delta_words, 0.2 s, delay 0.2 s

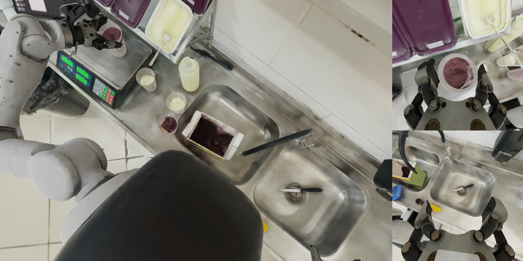R 407 694 -245, 24 58 78, 95 0 -30, 121. L -290 693 462, 67 60 44, 56 -1 -83, 89. Camera 936, 0 99 17, 100 0 0

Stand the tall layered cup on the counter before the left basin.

L right 98 up 42 near 161 cw 32 close 25
